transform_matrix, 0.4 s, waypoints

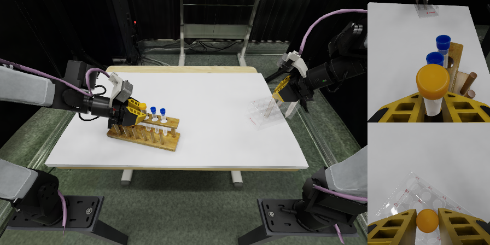R 325 -306 123, 33 58 -75, 87 -49 0, 20. L 248 118 102, 13 -91 -39, -99 -15 3, 15. Camera -104 -18 466, 66 2 -75, 2 -100 -1
right matrix: 0.371 0.869 0.326 0.325 0.652 -0.494 0.575 -0.306 0.661 -0.001 -0.750 0.123; gripper: 0.020
left matrix: 0.082 -0.989 0.126 0.248 -0.378 -0.148 -0.914 0.118 0.922 0.028 -0.386 0.102; gripper: 0.015

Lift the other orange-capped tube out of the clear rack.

right matrix: 0.382 0.869 0.316 0.322 0.654 -0.495 0.571 -0.307 0.653 -0.012 -0.758 0.164; gripper: 0.014
left matrix: 0.071 -0.988 0.138 0.252 -0.383 -0.155 -0.910 0.120 0.921 0.011 -0.390 0.109; gripper: 0.040
